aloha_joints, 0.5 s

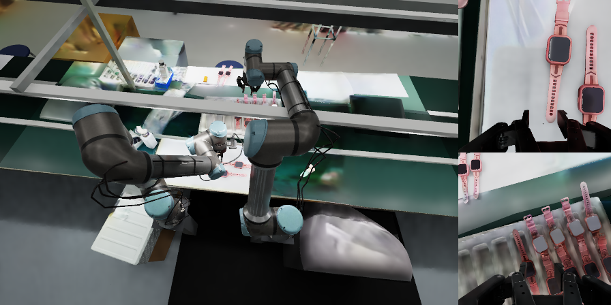R joints 98 -63 73 -108 -92 -157, 691 -59 227, 13 -1 -99, -25 -97 -2, 45. L joints 37 -90 136 -138 -89 -149, 338 60 47, 3 0 -100, -100 -9 -3, 46. Camera -159 -21 1058, 47 3 -88, 10 -99 2
[0.641, -1.569, 2.381, -2.406, -1.548, -2.592, 0.53, 1.708, -1.095, 1.276, -1.880, -1.599, -2.749, 0.52]

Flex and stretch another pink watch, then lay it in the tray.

[0.632, -1.565, 2.415, -2.422, -1.565, -2.486, 0.52, 1.708, -1.095, 1.276, -1.880, -1.599, -2.749, 0.52]
